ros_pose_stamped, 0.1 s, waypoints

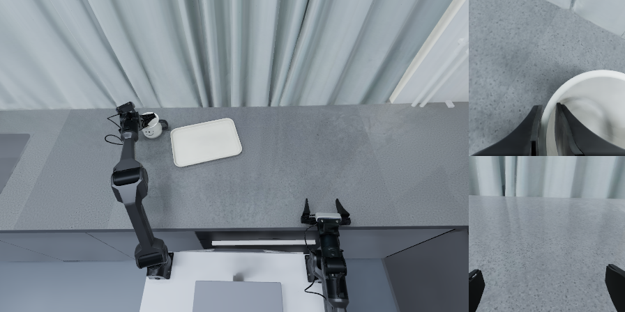R 185 -300 77, 99 -4 -13, -4 -100 6, 100. L 553 451 71, 58 24 -78, 49 -86 10, 11. Camera -168 -9 920, 55 3 -84, 2 -100 -2
right_pose: {position: {x: 0.1855, y: -0.2997, z: 0.0767}, orientation: {x: 0.750, y: 0.007, z: 0.660, w: 0.035}}
right_gripper: {position: 0.0998}
left_pose: {position: {x: 0.5532, y: 0.4509, z: 0.0709}, orientation: {x: -0.908, y: -0.259, z: -0.328, w: 0.038}}
left_gripper: {position: 0.0111}

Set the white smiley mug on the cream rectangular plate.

left_pose: {position: {x: 0.5550, y: 0.4489, z: 0.1049}, orientation: {x: -0.909, y: -0.259, z: -0.326, w: 0.034}}
left_gripper: {position: 0.0000}
